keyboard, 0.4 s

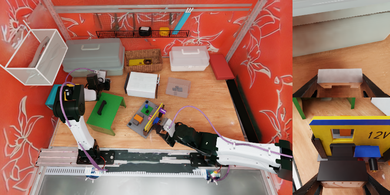R 63 741 240, -70 54 46, 55 0 84, 46. L -292 804 618, 14 52 84, 99 1 -16, 45. Camera 845, -2 86 51, 100 2 0

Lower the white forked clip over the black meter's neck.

R> a9 w4 j1 x45 L> d7 r96 s5 e3 x45
